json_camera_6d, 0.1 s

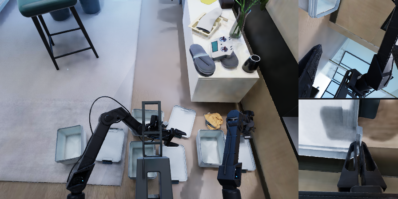R 678 260 1302, 21 57 80, 4 -82 57, 4. L 178 226 1031, 94 25 23, 34 -74 -58, 92. Camera 1291, -2 -53 -85
{"right": {"position": [0.678, 0.260, 1.302], "rotation": [-0.977, 0.092, 0.194, 0.037, -0.818, 0.575], "gripper": 0.004}, "left": {"position": [0.178, 0.226, 1.031], "rotation": [-0.024, -0.622, 0.782, 0.336, -0.742, -0.580], "gripper": 0.092}}

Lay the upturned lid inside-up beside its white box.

{"right": {"position": [0.678, 0.265, 1.306], "rotation": [-0.977, 0.088, 0.197, 0.044, -0.812, 0.581], "gripper": 0.000}, "left": {"position": [0.178, 0.226, 1.031], "rotation": [-0.024, -0.622, 0.782, 0.337, -0.742, -0.580], "gripper": 0.093}}
